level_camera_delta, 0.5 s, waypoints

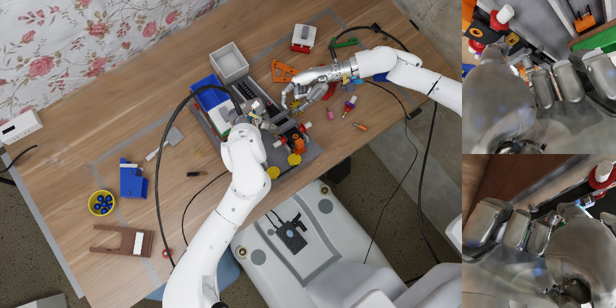R 176 1037 390, -37 50 -78, 72 -37 -59, 4, tips -54 -155 231, -54 -168 233, -29 -143 139, -8 -143 134, 11 -149 126. L 117 990 326, 43 88 -19, -49 41 77, 26, tips -64 149 220, -63 185 222, -33 153 124, -12 156 120, 8 161 112. Camera 1205, 0 97 24, 100 0 0

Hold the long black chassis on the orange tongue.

R500500500500500500496t500500500i500500500 L514527493499501499499t500499500i500500500m500500500
